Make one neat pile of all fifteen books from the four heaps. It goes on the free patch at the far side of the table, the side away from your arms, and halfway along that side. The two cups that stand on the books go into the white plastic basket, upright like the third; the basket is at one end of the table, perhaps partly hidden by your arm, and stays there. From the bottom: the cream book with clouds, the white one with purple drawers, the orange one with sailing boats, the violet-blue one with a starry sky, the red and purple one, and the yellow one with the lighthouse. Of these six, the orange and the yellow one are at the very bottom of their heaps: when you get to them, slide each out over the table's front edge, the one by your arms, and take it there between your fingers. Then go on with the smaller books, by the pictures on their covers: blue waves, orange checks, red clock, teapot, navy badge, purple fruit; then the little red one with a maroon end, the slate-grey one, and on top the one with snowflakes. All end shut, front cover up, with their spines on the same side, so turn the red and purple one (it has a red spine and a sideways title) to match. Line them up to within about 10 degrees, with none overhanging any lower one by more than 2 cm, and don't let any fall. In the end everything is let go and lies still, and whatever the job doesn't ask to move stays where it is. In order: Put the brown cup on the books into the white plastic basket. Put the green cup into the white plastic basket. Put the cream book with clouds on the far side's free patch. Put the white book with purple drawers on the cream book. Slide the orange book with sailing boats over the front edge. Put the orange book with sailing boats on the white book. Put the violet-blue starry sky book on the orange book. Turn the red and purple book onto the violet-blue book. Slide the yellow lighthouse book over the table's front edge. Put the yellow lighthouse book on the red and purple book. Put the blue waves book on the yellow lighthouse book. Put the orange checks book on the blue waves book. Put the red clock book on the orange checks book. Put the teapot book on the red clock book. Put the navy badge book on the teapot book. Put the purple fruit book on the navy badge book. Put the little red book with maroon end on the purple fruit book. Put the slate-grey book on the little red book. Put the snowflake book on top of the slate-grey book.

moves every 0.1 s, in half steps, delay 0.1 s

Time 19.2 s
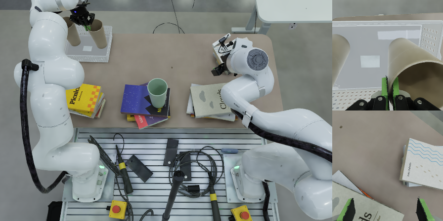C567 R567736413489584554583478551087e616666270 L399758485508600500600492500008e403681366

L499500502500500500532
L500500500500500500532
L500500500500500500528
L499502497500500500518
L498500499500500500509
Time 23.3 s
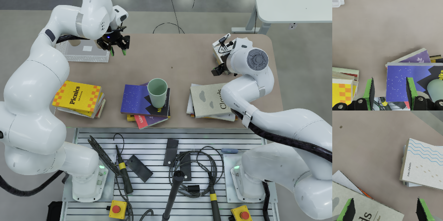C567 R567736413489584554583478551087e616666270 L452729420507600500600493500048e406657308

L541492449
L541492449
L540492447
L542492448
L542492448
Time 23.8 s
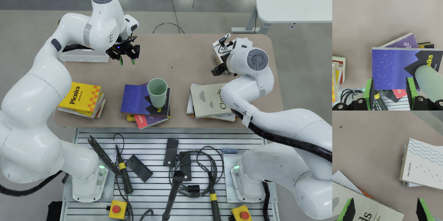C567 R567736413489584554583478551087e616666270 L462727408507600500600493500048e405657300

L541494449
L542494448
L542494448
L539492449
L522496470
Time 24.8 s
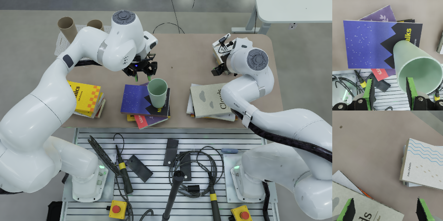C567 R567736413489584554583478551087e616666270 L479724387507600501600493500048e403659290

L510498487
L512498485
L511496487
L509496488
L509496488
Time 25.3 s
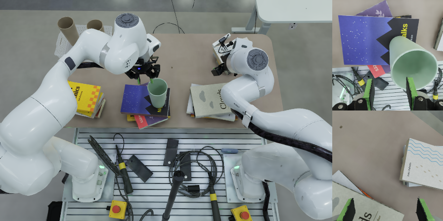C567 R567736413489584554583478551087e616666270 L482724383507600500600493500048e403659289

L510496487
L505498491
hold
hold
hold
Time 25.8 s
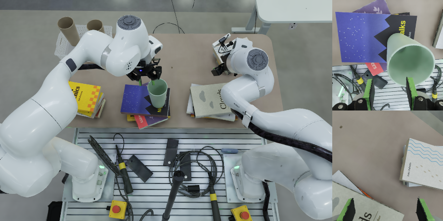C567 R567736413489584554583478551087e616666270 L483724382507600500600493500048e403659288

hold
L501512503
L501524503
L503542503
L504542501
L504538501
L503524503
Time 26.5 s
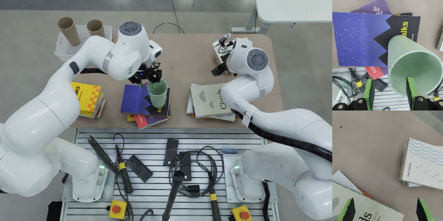C567 R567736413489584554583478551087e616666270 L483732382507600500600493500048e403659288

L504520501
L504518501
L502518501
L502516501
L502516501
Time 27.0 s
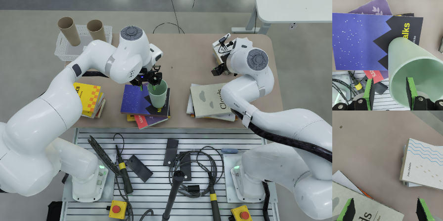C567 R567736413489584554583478551087e616666270 L483736382507600500600493500048e404659289

L504516500
L504514501
L504506501
hold
hold
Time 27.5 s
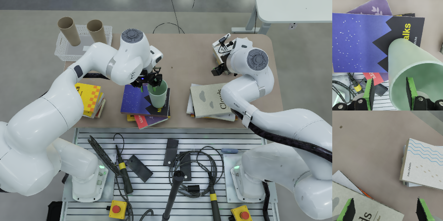C567 R567736413489584554583478551087e616666270 L484739382507600500600493500048e404659289

hold
L502502501500500500460
L502502501500500500460
L502500501500500500460
L500500500500500500466
L500500500500500500476
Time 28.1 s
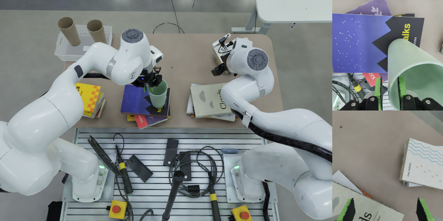C567 R567736413489584554583478551087e616666270 L484739382507600500600493500014e404659289

L498500499500500500486
L500500500500500500493
L500500500500500500493
L500500500500500500493
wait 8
L500488500
L500476500
L488454508
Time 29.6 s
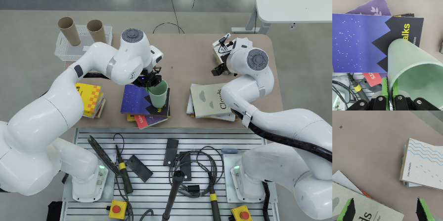C567 R567736413489584554583478551087e616666270 L484737382508600500600492500007e404659289

L476442517
L457460533
L448486540
L444504545
L448500546
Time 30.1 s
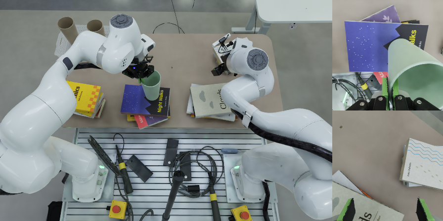C567 R567736413489584554583478551087e616666270 L474730390508600500600492501007e403659290

L448496546
L447498548
L446498545
L448498546
L446498545
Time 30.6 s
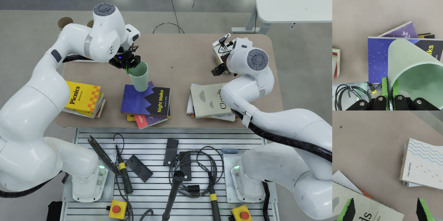C567 R567736413489584554583478551087e616666270 L461730401508600500600492501007e403658293

L446498545
L446498545
L448496544
L446498545
L446498545
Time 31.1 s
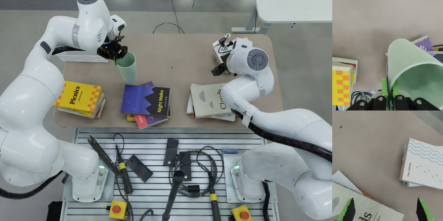C567 R567736413489584554583478551087e616666270 L448730413508600500600492501007e404657299

L446498545
L446496545
L446496545
L446496545
L447498544
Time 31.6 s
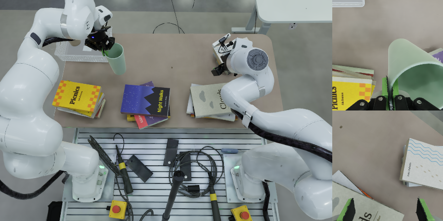C567 R567736413489584554583478551087e616666270 L433730425508600500600492501007e404657307

L447498544
L446496545
L446496545
L446498545
L446498545
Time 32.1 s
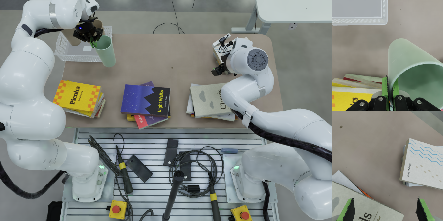C567 R567736413489584554583478551087e616666270 L418730437508600500600492501007e404658318

L446496545
L448496546
L448496544
L448496544
L447496544
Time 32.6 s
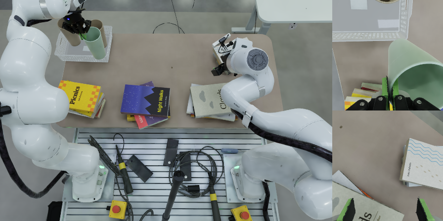C567 R567736413489584554583478551087e616666270 L404730449507600500600493500007e404660330

L446496545
L448498546
L450496547
L448496546
L446494545
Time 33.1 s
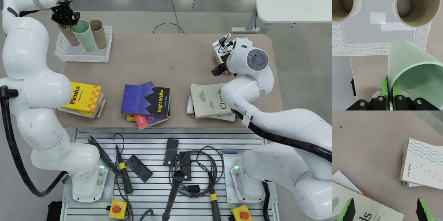C567 R567736413489584554583478551087e616666270 L390730461507600500600493500007e402665342

L448502544
L451510543
L464534533
L472550523
L487562510
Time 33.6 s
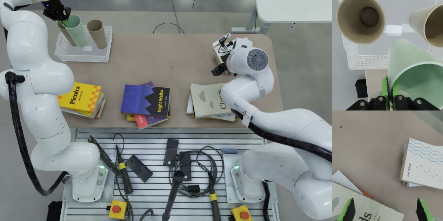C567 R567736413489584554583478551087e616666270 L379737470507600500600493500007e399671353

L496562505
L500538500
L500530500
L500528500
L500538500
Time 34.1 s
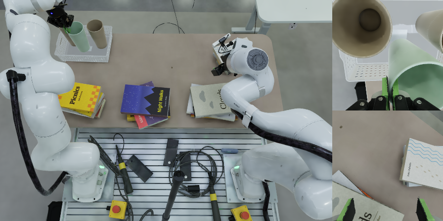C567 R567736413489584554583478551087e616666270 L378749470507600500600493500007e399672355

L501528503
L500518500
L500514500
L500516500
L499512502
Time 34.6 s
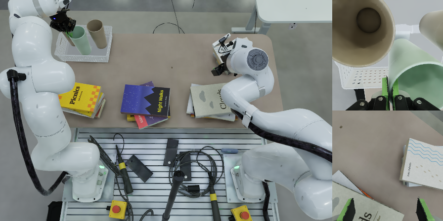C567 R567736413489584554583478551087e616666270 L378755471507600500600493500007e399672355

L499512502
L500512500
L500514500
L500506500
hold
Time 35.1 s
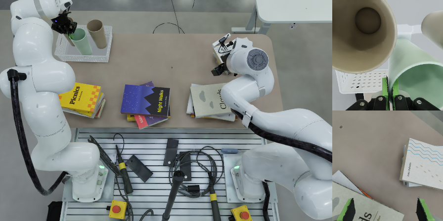C567 R567736413489584554583478551087e616666270 L378758470507600500600493500007e399672355

hold
hold
L499500502501500498533
L499500502501500498533
L498500499500500500531
L500500500500500500522
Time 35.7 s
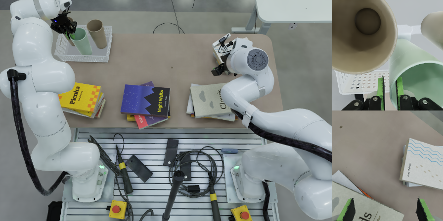C567 R567736413489584554583478551087e616666270 L378758471508600500600492500027e399672355

L500500500500500500512
hold
hold
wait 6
L500484500
L500470500
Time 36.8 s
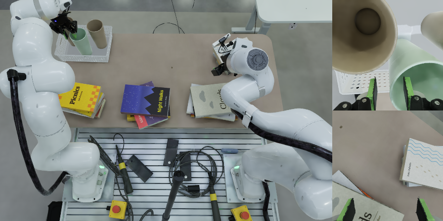C567 R567736413489584554583478551087e616666270 L378758471508600500600492500040e399672355

L507444494
L515434489
L514450491
L531478482499500497505
L549498474498500495505
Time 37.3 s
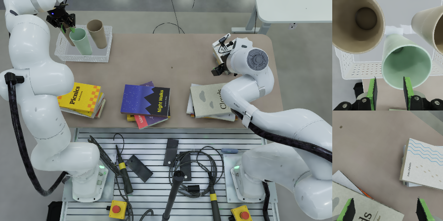C567 R567736413489584554583478551087e616666270 L381745469508600500600492500041e400670351

L565498465500498494500
L563494464502498494500
L557502464500498494500
L558504467500498494500
L562502468500500494500
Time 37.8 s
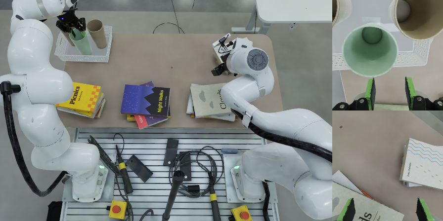C567 R567736413489584554583478551087e616666270 L398745460513599500599487502045e402664342

L563500464502500494500
L559500465500498494500
L559502465500498494500
L560502467500498494500
L562500468502498494500
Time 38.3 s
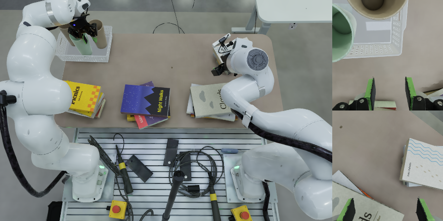C567 R567736413489584554583478551087e616666270 L412745452518598500598482502045e404661334

L561500466500498494500
L559500465500498494500
L558502467500498494500
L561502466502498494500
L561500466500500494500
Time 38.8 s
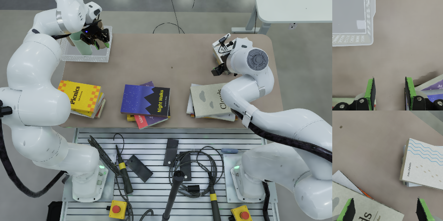C567 R567736413489584554583478551087e616666270 L430745443523597501597477503045e405659325

L561500466500500494500
L560502467500498494500
L560502467503498493500
L561502466501498492500
L558502467500498494500
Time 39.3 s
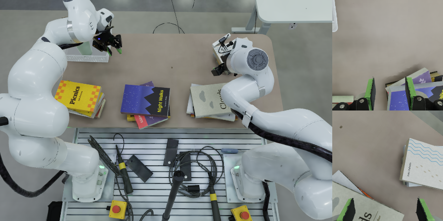C567 R567736413489584554583478551087e616666270 L445745434528596502596472504045e406657317

L560504467500498496500
L560502467500498494500
L561502466500498494500
L558502467500498494500
L561504466500498494500
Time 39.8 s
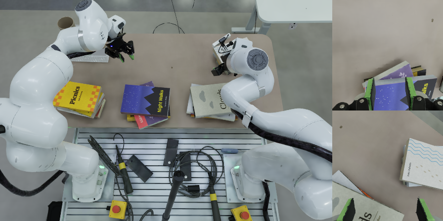C567 R567736413489584554583478551087e616666270 L461746425532595502595468505045e407657312

L560504467501498492500
L558504467500500494500
L561504466500500494500
L560502467500498494500
L560504467500498494500
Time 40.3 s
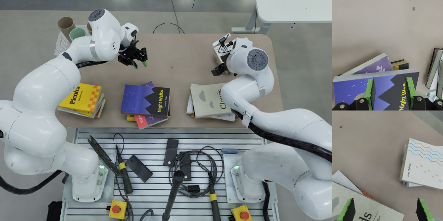C567 R567736413489584554583478551087e616666269 L477747417537593502593463505045e407657308

R503500497497502503460 L558504467500498494500
R509500493493502506460 L560504467500498494500
R519500484485506511461 L558506467500498494500
R525500475479508515472 L559506465500498494500
R531502471474508518482 L560504467500498494500
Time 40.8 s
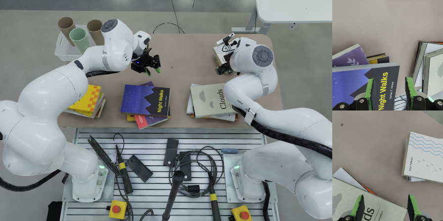C567 R570736410486588546587489548054e618666269 L493748408542591503591458506045e408657306

R531504469473508520492 L560504467500498494500
R533508470472510521500 L560504467500498494500
R531510469475510520500 L560508467500498494500
R531514469473508520500 L561508470500498494500
R531516469473508520500 L561506470500498494500
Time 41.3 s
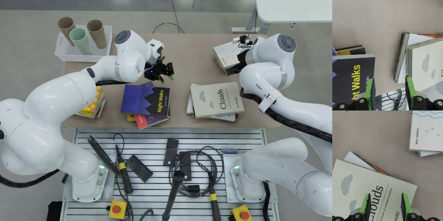C567 R578739403474593528591513540046e622667270 L507749400545589504589454507045e410657306

R532518472472510521500 L561506470500498494500
R534524474473510520500 L562506468500500494500
R534528474473510520500 L561506470500500494500
R531526476475510520500 L558506471498498493500
R518516486486504514500 L534504483
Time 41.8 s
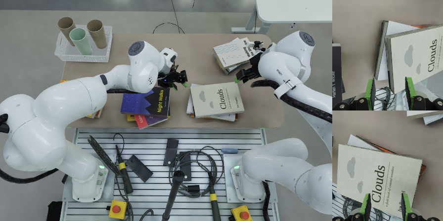C567 R588746395457590506589541522046e625666273 L524751391550586505586449508045e413657308

R516514487487504510500 L529502486
R513516484486506509500 L531500486499498497500
R521520485485506511500 L540502481
R516514493491504507500 L526506489501500498500
R507508494493502506500 L517502494
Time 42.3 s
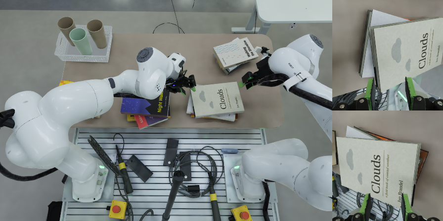C567 R592750391450586499586550513046e625665276 L531751387552585505585448508045e415658310

R504506495494502504500 L517500494501500498500
R506506496496502505500 L518502492
R505504498497500503500 L515504495499498497500
R503504497497500503500 L513502494
R506506496495502502500 L516500493
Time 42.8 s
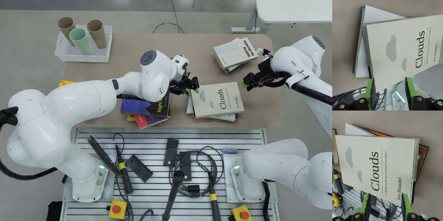C567 R593751390447585496584553510046e625664278 L535752385553585505584447508045e416658311

R506506496497502503500 L516500493
R503504497 L510502497
hold
hold
hold
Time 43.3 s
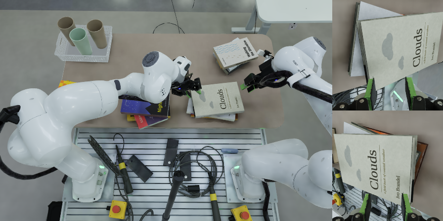C567 R594752390446584495584554509046e625664279 L537752384553585505584447509045e418658312

hold
R499512502 L502512501
R499524504 L504524501
R498546506500498500500 L507546503501498498500
R497556507 L509556504
R495562507 L508562501
R496558505 L506556500
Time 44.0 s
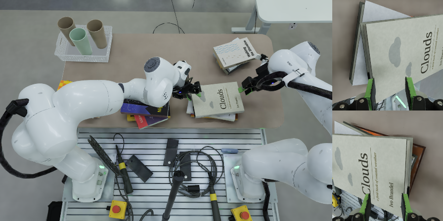C567 R593763391446584494584554509046e625662283 L538763384553584506584446509045e421659317

R497534503 L504532501
R497528503 L504526500
R497526503 L503526499
R497532501 L503530499
R489516500 L512516502
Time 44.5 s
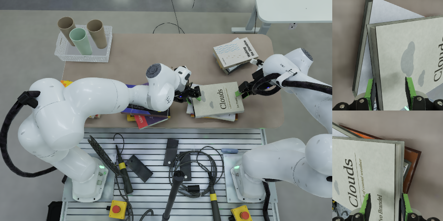C567 R593771391446584494584554509046e624661288 L539771384553584506584446509045e424661322

R483502500 L518498503
R482498497 L519496501
R484500496 L514500501
R483498493 L516496502
R478498491 L521494502
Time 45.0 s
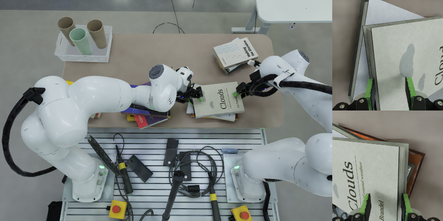C567 R590773390446584495584554509046e624661289 L541772385553584506584447509045e426661324

R473496492 L525492501
R471496491 L526490499
R471496491 L524492499
R471496491496498505500 L524492499
R471496491496498505500 L524492499
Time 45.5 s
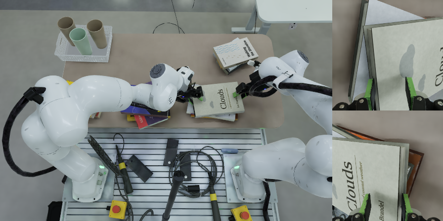C567 R591773390448585495585553510047e624661287 L541772385552585506585448510045e426661323

R471496491496498505500 L524492499
R471496491498498506500 L524492499
R471496491498498506500 L524492499
R471496491498498506500 L524492499
R471496491496498505500 L524492499
R471496491496498505500 L524492499
R471494491496498505500 L524492499
R471494491 L524490499
R471496491 L524492499
R471486491 L524482499
R471478491 L524474499
R473452492 L525448497
R473432492 L523426496
R471448491 L523442496
R471480491 L523474496
R472502494 L524496499
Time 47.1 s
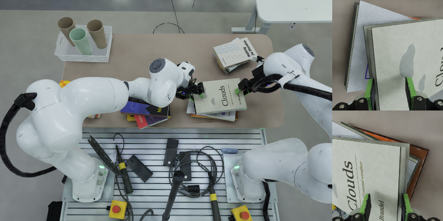C567 R591764390447585494584553509047e625662283 L541764385552585505585448510045e423660320

R472496495 L523488501
R472490495 L523480501
R470490495 L522482498
R471492493 L522482498
R471492493 L522482498
R471492493 L522482498
R471492493 L522482498
R471492493 L522482498
R471492493 L522482498
R471492493 L522482498
R468462498 L521452502
R467432502 L518424505
R456430519 L506422524
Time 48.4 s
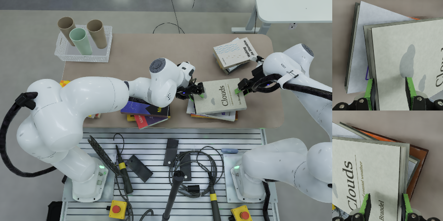C567 R590759391448585495584553510047e624661285 L541759386552585506585448510045e423660320

R446456535 L496450539
R437486551 L488480553
R435486556 L486480557
R438482553 L489476556
R438480553 L490476554
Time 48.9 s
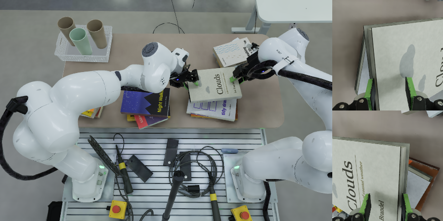C567 R582754404448585494584553510047e622659295 L533754399552585506585448510045e419659319

R438484553 L489480556
R438484555 L487480555
R438484553 L487480555
R438484553 L490482554500498496500
R438486553 L490484554
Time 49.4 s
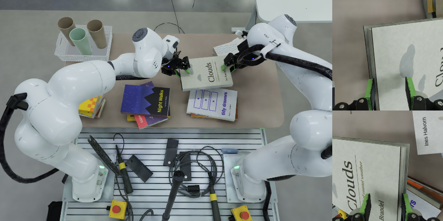C567 R573752419448585495584553510047e615658310 L523752414552585506585448511045e419660324

R438490553 L487488555
R436494554 L487492555
R438498553 L489496556
R440502554 L490500554
R438502553 L490502554
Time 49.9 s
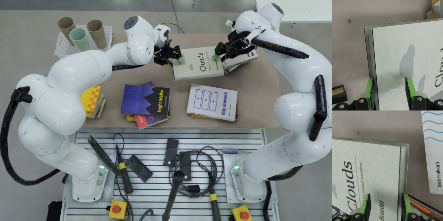C567 R564754435448585494584553509047e607660325 L514754429552585506585448511045e419662331

R438508553 L488506553
R439510551 L490510552
R442516550 L491514550
R443516548 L494516549
R443520548 L494520549
